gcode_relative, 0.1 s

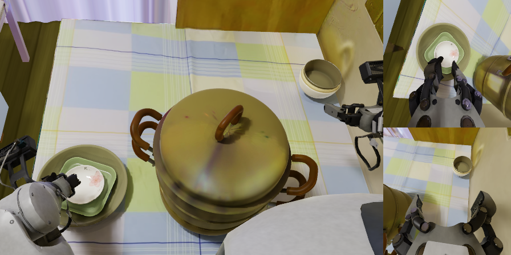R 464 -250 227, 83 10 -55, 13 -99 1, 121. L 337 375 111, 60 -6 -79, 37 -86 35, 18. Camera -4 200 852, 54 -12 -83, -7 -99 10

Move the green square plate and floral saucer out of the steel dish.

T2 G91 G1 X-4.1 Y0.9 Z-4.6 A-1.8 B1.7 C2.5 S15.7
